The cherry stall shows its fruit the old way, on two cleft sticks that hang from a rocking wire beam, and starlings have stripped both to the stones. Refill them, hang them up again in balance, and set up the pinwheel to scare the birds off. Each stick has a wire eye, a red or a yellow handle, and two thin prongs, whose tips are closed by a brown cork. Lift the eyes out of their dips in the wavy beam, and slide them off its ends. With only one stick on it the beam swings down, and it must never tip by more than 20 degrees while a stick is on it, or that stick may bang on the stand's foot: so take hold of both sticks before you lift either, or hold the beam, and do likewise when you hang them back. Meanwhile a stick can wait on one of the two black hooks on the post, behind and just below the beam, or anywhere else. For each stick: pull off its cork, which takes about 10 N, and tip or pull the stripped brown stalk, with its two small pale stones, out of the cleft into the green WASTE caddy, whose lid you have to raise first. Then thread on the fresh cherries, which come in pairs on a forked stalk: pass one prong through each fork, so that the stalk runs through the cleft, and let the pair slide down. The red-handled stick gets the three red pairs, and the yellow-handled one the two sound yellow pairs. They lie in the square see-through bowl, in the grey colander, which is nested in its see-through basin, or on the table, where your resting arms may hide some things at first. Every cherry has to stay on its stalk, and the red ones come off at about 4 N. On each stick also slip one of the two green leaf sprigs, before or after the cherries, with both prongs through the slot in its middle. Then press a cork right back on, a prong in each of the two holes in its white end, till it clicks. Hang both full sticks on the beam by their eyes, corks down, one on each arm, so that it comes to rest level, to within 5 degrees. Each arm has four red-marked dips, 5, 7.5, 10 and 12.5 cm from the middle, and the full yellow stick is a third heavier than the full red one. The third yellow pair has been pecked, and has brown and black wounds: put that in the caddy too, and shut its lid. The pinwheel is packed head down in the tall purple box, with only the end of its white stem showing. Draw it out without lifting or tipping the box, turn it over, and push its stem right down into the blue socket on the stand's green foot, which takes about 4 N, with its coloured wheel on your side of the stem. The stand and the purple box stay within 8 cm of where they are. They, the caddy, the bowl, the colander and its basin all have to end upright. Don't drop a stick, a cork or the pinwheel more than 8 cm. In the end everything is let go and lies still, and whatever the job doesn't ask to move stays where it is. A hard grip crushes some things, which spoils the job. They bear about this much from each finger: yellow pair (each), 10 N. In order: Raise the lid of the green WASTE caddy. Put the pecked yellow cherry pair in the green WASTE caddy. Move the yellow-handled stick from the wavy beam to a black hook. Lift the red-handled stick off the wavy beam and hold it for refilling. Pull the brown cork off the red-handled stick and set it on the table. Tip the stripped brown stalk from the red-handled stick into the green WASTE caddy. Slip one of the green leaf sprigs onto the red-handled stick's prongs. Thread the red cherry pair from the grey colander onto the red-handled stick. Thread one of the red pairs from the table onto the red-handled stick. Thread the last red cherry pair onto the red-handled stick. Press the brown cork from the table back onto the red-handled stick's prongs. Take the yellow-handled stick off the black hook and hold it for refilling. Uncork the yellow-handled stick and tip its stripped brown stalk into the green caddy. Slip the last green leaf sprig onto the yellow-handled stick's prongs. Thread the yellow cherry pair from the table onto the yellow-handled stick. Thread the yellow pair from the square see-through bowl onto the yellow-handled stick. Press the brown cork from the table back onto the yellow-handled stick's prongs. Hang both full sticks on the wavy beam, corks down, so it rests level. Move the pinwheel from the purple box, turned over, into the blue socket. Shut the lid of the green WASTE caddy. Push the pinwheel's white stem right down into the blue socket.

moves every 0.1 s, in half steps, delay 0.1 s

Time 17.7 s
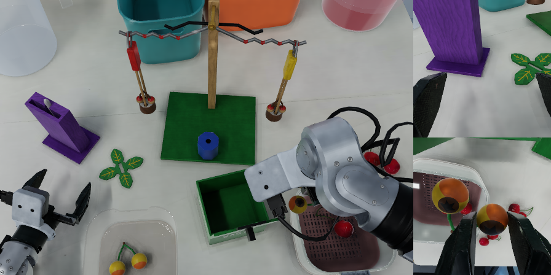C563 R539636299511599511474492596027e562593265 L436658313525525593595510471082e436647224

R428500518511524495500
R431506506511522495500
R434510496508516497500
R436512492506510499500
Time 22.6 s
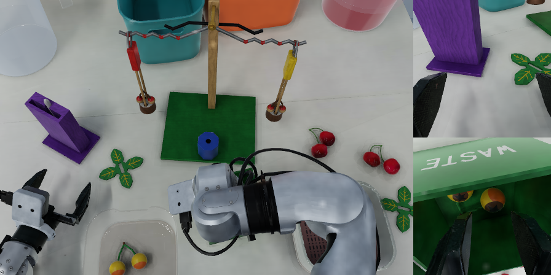C563 R512662299516597516488486598035e537606283 L436658313525525593595510471082e435647224

hold
hold
R500450500 L502452500502500504500
R500400500 L502404502501502506500
R506388501500496496500 L506402503505504516500
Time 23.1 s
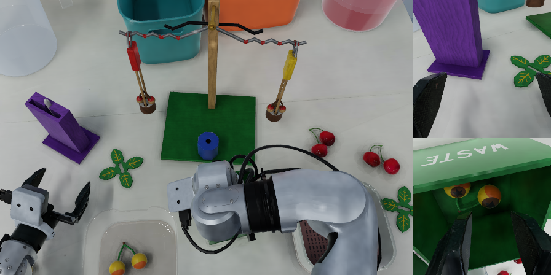C563 R512653301515597519488482598035e537601282 L437651314525525593595512471082e434646225

R514414499499492490500 L508432505506504523500
R518434502499490488500 L508462505506504527500
R527446516508484483500 L509470509509506537496
R535456529514476477500 L513474509510508543500
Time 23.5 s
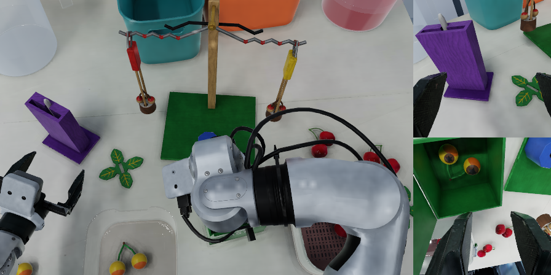C563 R514638303519595524480480596035e538587279 L439642314525525593591527468081e429643226

R541462540519470472500 L513478509512508547495
R540464544521470470500 L513480511514508547500
R540464544521470470500 L513482511514508547500
R540464546523470472500 L515482511514508547500
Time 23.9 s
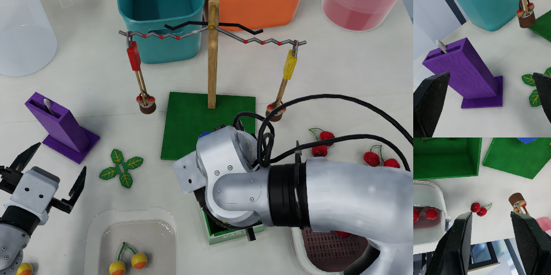C563 R520630310527587540459472587035e541580275 L441639316523526594578553466077e426640228

R540462546523468472500 L515482511514508547500
R538464546525468472500e522478474 L513484511512508547500
R537466539525468470505e522480474 L511484511512508547494
R535474533523470470505 L511482511514508549494
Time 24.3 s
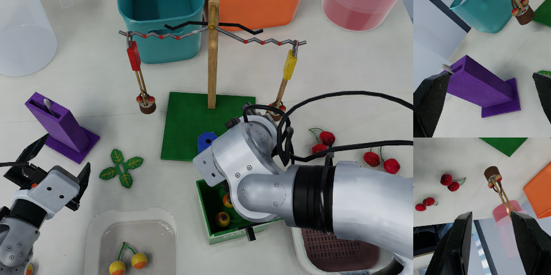C563 R526623318530575559439468572037e545577270 L445637317522526594558574466074e423637230

R534482527523470470500 L513482511514508549495
R530482523523468470500 L513482513514508547500
R528486519523468470500 L511482513514508547500
R527488514523468470500 L507484513514506547500
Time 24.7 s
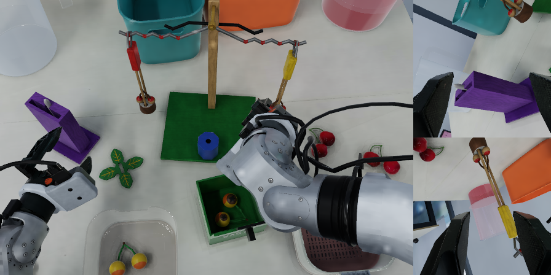C563 R531619323528561574422470554040e550576266 L448635319521526594533589468070e420633233

R525494510525468470500 L507484511514506549495
R524496506525470470500e542526482 L509482511514508547495
R522500502525470470500e546534482 L507482513514508547500
R518498500525468470500 L509482513514506547500
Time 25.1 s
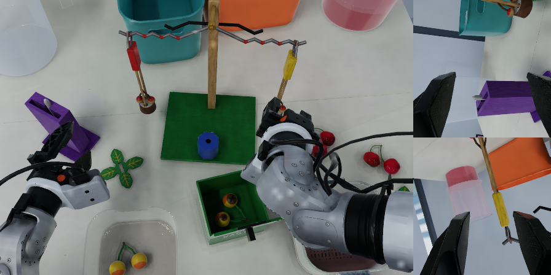C563 R536618325521545587409476535040e556578262 L451633320521524595505596474065e418629237

R512498499525466468500 L507484513514506549500
R514506497523466470500 L505484512514506549500
R512504499525468470505e539540469 L505482512514506549494
R512508501523470468505 L507482515514506549494
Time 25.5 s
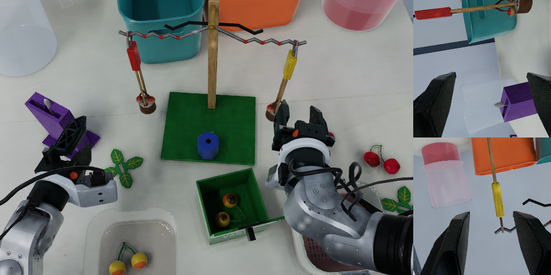C563 R538617325509529595402487513042e562583260 L454632322520523595476595482063e417625240

R490502527521486470500 L505482514516506550495
R467496551518504476500 L505482514516506550500
R474498542511510487500e462508563 L505482514514506549500
R498486522510512501500e496520518 L507480515514506549500
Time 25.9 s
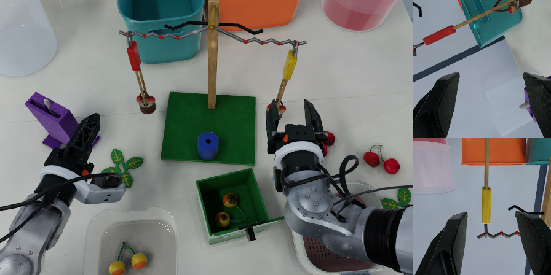C563 R532619330506519598400502505044e561586263 L457630323520522595450586491059e417622244

R515484507506508503500 L505480514516506550500
R497488506 L505480514516506548500
R502496502 L505480514516506548494
R502498502 L505480514516506550494
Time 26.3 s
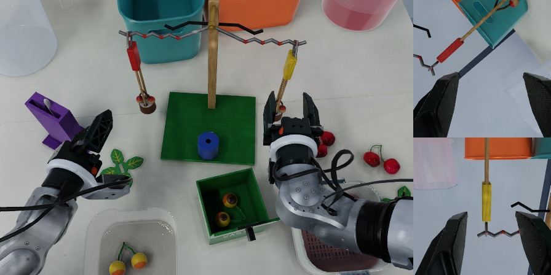C563 R534617331509517598400501509044e561588265 L459628325520521596428569500056e417619247

L505480514516506550494
Re508512497 L503478516516506550500
Re508512497 L503478516516506548500
L503478516516504550500
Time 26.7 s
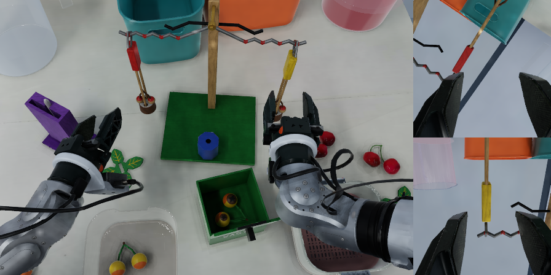C563 R534618331509518598400501509044e561589265 L461626327521519596412546510051e417616250

R498496500 L505478516516504550500
L505478516516504550500
L508478521514504547494
R502504500 L512478525514502547494
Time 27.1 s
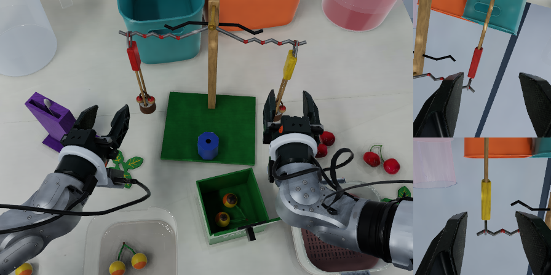C563 R534617331509517598400501509044e562590265 L463624329521518596403518518048e419613254

L513482529511494535500
L511488529508488521500
L508488527507484511500
L504484524507486507500
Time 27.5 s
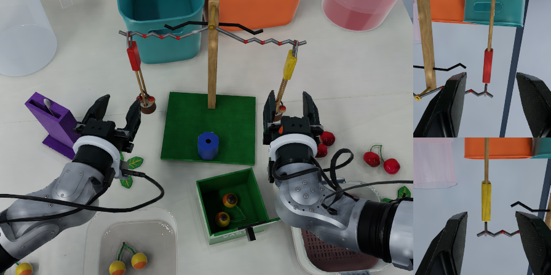C563 R534617331509517598400501509044e562590265 L467624332517519597401503517045e422613259

L502482522505488507500
L500482520506488505500
L502482520506488505500
L502480520508490503500
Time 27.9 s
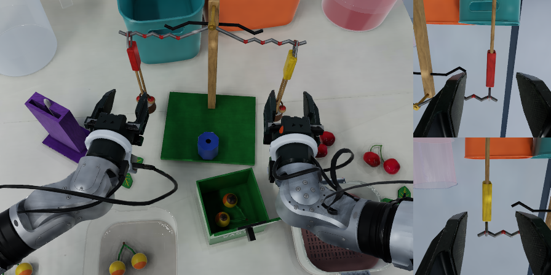C563 R534617331509517598400501509044e562590265 L469624334511519597401499512045e425613263

L500480518508492503500
L495480514506494503500
L493480509506494501500
L493480507506496501500
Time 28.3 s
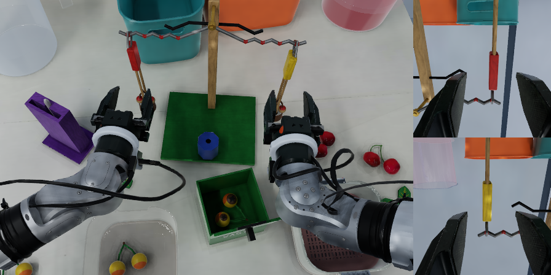C563 R534617331509517598400501509044e562590265 L470624336509519598401497510045e427614264

L495480508506496499500
L495480508506498499500
L495482508506498499500
L498486504
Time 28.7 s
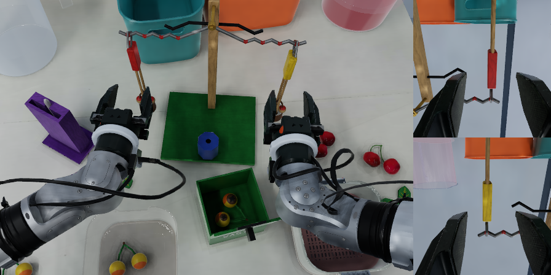C563 R534617331509517598400501509044e562590265 L469623336508518598400497508045e427614265

L498490504
L500494500
hold
hold
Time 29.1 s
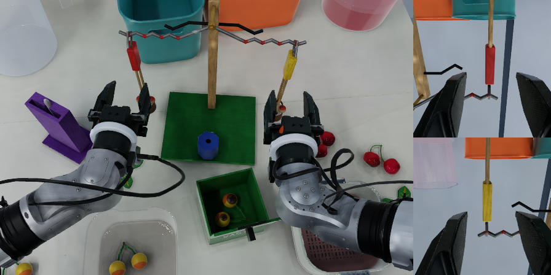C563 R534617331509517598400501509044e561590265 L469622337507516598400497508045e428613265

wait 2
R504498522 L500496524
R506496541 L500492542
R508496543 L496494544
R505496539 L492502539
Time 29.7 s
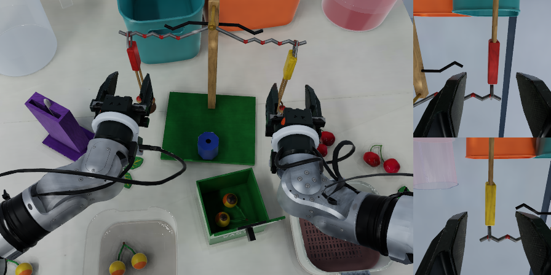C563 R535617336510517598400501509044e560590266 L470620342508515599400498508045e430613267

R503498534 L497506534
R501498532 L499506532
R500498520 L498508520
R501496516 L497506516
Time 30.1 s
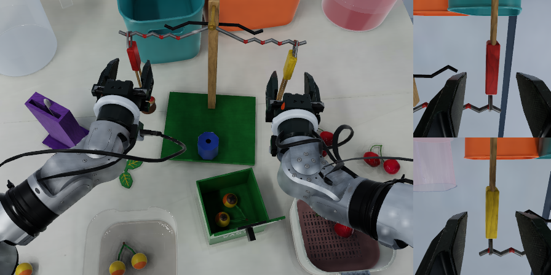C563 R536617341510517598400501510044e559590268 L469620347507515599400498508045e433612269

R501496516 L501506516e509484509
R498496518 L502506518e511482509
R498496518 L500510518
R498496518 L496512518
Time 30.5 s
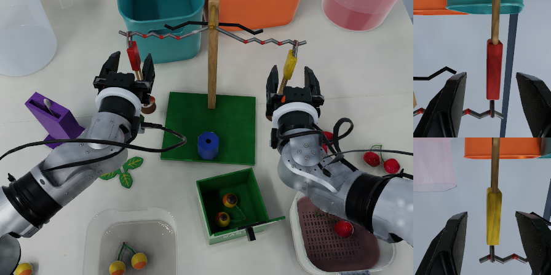C563 R536617344509517598400501509044e558590269 L470619350507515599400497508045e434610270

R501496516 L501508514
R499496510500500500460 L499506508498498500460
R497496506500500500460 L500504504498498500460
R496498502500500500470 L500502502498500502468
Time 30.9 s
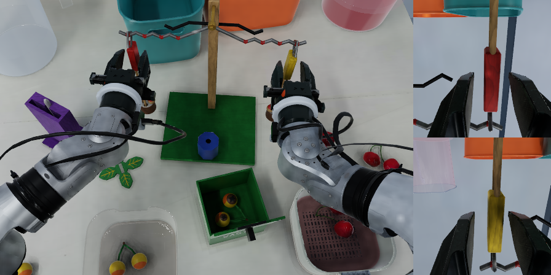C563 R536617345510518598400502510012e557590270 L470620352507515599400498508012e435610271

R498496502502500500489 L500502502498500502488
R498494502502500500490 L500504500498500502489
R498494502502498500490 L498504500498500500489
R498496502 L500504500498500500489
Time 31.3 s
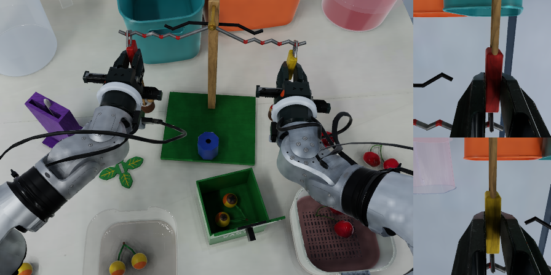C563 R536617345510518598400502510011e557590270 L470620352507515599400497508012e435610271

R498496502
R498496500
R498498500
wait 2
R498492500 L500494500
R498486500 L500488500
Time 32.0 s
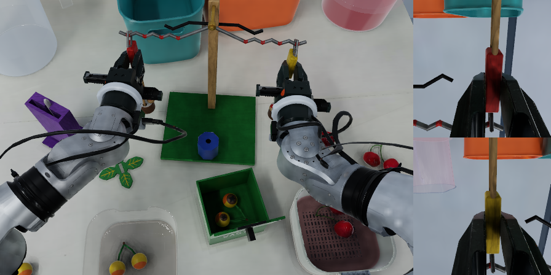C563 R536617346509517598400501509011e557590270 L470620352507516598400497508012e435609271

R500484500 L498482500
R502484500 L498476502
R508490499 L494480501
R512496497 L488486501
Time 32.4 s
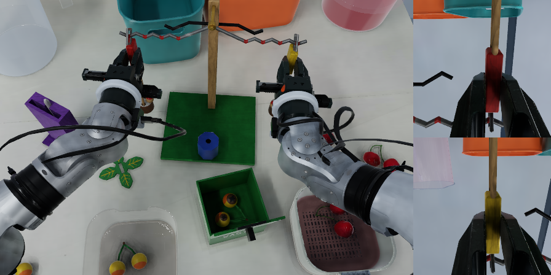C563 R536614346509517598400502509011e557589269 L470618352507517598400497508012e435608271

R516500497 L482492502
R514500497 L482492502
R516500499 L484496501
R518500498 L480496502
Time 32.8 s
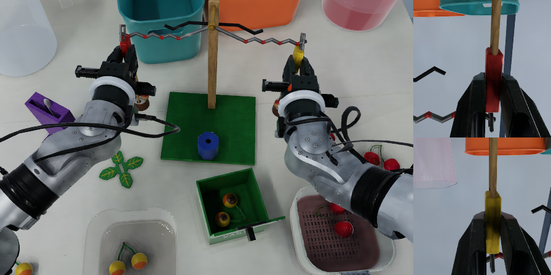C563 R538613345509517598400501509011e559589268 L467617352507517598400497508012e434607271

R518500500 L480496502
R518500500 L482496502
R524500498 L471500489
R534500497 L462502476
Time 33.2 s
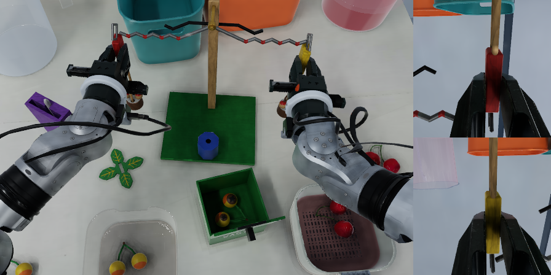C563 R541613345509517598400501509011e559589267 L463618352507517598400497508012e431607268

R526516518 L472504449495500488490
R509530539 L496506429490502475490
R485540555 L510506439485502465490
R477536558 L512502457484502460490
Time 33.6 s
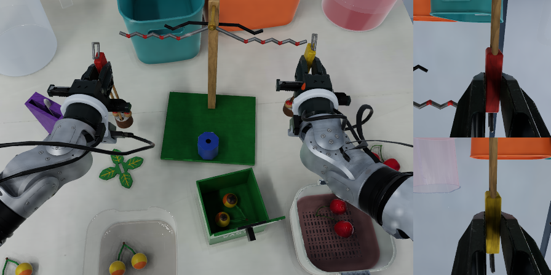C563 R541620351507519598400503507012e557592270 L460621341509524597401509507012e425608263

R486518541504504504490 L506498480489502469490
R477504528504506504490 L497500486487500469490
R464498523502506502490 L497504486483500464490
R448496517 L498506482478498458490
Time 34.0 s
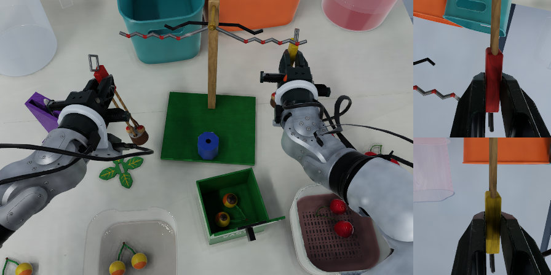C563 R534622356507518598400502506012e551595276 L460622338513531594403525505012e422608261

R461488511 L500506482476500458490
R486490505 L500506482476500456490
R494490503 L498508482476500458490
R506494503 L496508482476498456490
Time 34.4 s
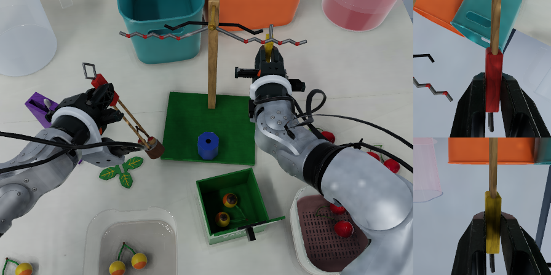C563 R529621357508518598400502507012e547595278 L461624335522541589412548499012e421608258

R504494500 L496508482476498456490
R504494500 L496508482476498456490
R504494500 L498506482478500458490
R504496500 L498506482478500458490
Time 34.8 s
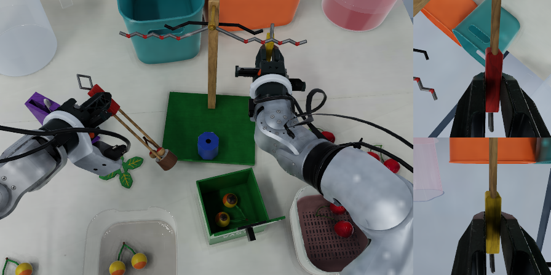C563 R529621358508518598400502508012e547595278 L461625331532547582427567490012e419609256

R504498500 L498508482476498458490
L496506482476498456490
L495506484476498456490
L496506482476500456490
